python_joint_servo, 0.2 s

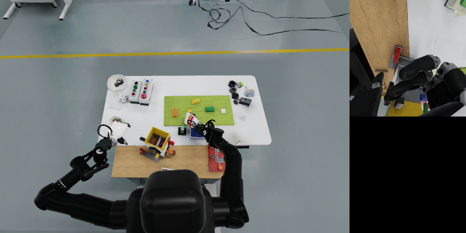R joints 69 -8 -21 38 -128 -14 2, 565 -152 20, 15 -16 -98, 39 92 -9, 41, tips -72 107 181, -80 176 201, -69 120 145, -87 120 134, -108 124 126. L joints -42 69 -39 -120 89 -21 30, 393 248 206, -2 -35 -94, 100 -6 0, 91, tips -2 116 175, -4 226 176, 17 143 132, 32 153 122, 53 161 116. Camera 17 -17 1193, 45 -1 -89, -1 -100 0
right.servo_j([1.197, -0.132, -0.361, 0.670, -2.227, -0.236, 0.027])
right.gripper.move(0.041)
right.move_thumb(-0.072, 0.107, 0.181)
right.move_index(-0.080, 0.176, 0.201)
right.move_middle(-0.069, 0.120, 0.145)
right.move_ring(-0.087, 0.120, 0.134)
right.move_little(-0.108, 0.124, 0.126)
left.servo_j([-0.741, 1.208, -0.685, -2.094, 1.559, -0.363, 0.519])
left.gripper.move(0.091)
left.move_thumb(-0.002, 0.116, 0.175)
left.move_index(-0.004, 0.226, 0.176)
left.move_middle(0.017, 0.143, 0.132)
left.move_ring(0.032, 0.153, 0.122)
left.move_little(0.053, 0.161, 0.116)

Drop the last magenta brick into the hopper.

right.servo_j([1.195, -0.125, -0.366, 0.661, -2.223, -0.241, 0.023])
right.gripper.move(0.047)
right.move_thumb(-0.072, 0.108, 0.181)
left.gripper.move(0.094)
